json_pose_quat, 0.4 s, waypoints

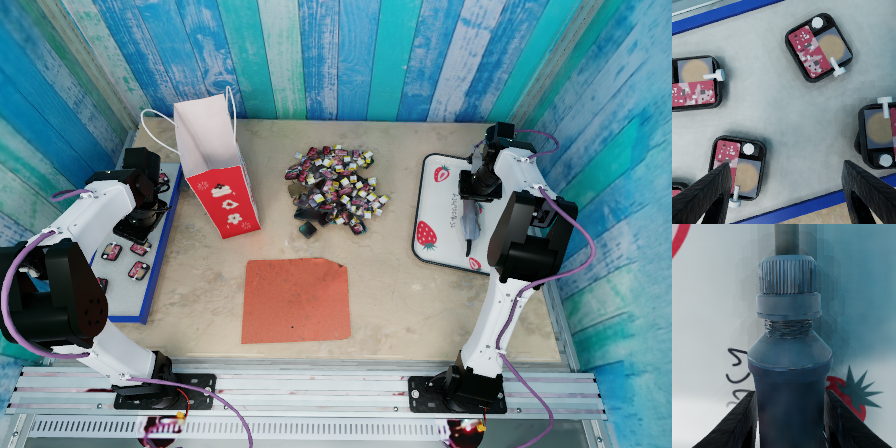R 480 -403 31, 20 -2 -98, -12 -99 0, 32. L 343 412 86, 12 44 -89, 96 -28 -1, 59. Camera -45 -38 839, 47 -1 -88, 1 -100 2
{"right": {"position": [0.480, -0.403, 0.031], "rotation": [0.004, 0.993, -0.062, 0.101], "gripper": 0.032}, "left": {"position": [0.343, 0.412, 0.086], "rotation": [0.147, -0.778, -0.582, -0.185], "gripper": 0.059}}

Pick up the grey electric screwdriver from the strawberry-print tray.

{"right": {"position": [0.470, -0.401, 0.092], "rotation": [0.013, 0.990, -0.101, 0.101], "gripper": 0.000}, "left": {"position": [0.343, 0.411, 0.086], "gripper": 0.058}}
